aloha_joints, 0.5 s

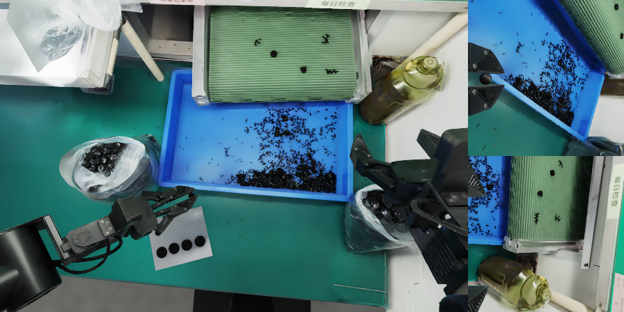R joints 45 -8 0 -153 0 49 0, 318 -233 299, 78 1 -62, 9 -99 10, 103. L joints 41 65 -25 -112 17 -9 -5, 173 176 155, 42 -64 -64, -84 -55 -1, 14. Camera 159 20 791, 19 8 -98, 7 -100 -7
[0.721, 1.130, -0.430, -1.951, 0.302, -0.163, -0.079, 0.14, 0.790, -0.141, 0.001, -2.666, -0.004, 0.861, -0.007, 1.00]

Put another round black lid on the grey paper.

[0.611, 0.922, -0.513, -1.275, 0.108, -0.674, -0.288, 0.00, 0.790, -0.141, 0.001, -2.666, -0.004, 0.861, -0.007, 1.00]
